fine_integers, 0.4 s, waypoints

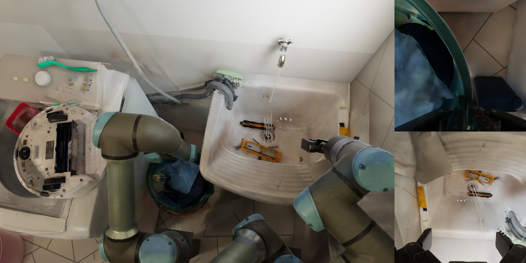R 370 -260 1148, 47 1 -88, -1 100 1, 88. L 498 273 514, -1 -26 -97, 100 -4 0, 5. Camera 80 -21 1929, 34 15 -93, 14 -98 -11
36985,-26015,114786,-146,26552,132,8756,49796,27313,51412,21240,20413,-2761,518

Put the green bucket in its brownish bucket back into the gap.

36986,-26015,114784,-147,26552,133,8760,65998,25493,51246,20184,19947,-1668,4
